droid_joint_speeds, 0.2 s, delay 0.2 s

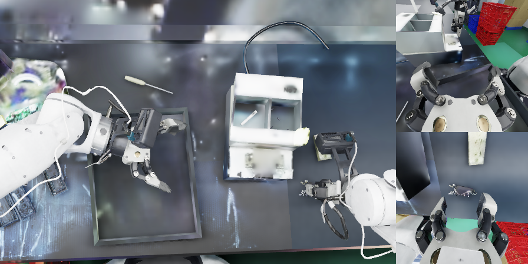R joints -113 35 88 -119 37 21 31, 338 -360 49, 18 5 -98, 5 -100 -4, 75. L joints 8 -64 18 -64 47 -54 41, 399 -37 119, -28 -94 -17, -96 27 8, 120. Camera 285 3 958, 20 -9 -98, -4 -100 9

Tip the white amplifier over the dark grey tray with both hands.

[0.90, 0.07, -1.17, -0.05, -0.67, -1.20, -0.78, 0.17, 0.00, 0.00, 0.00, 0.00, 0.01, -0.01, 0.00, 0.00]
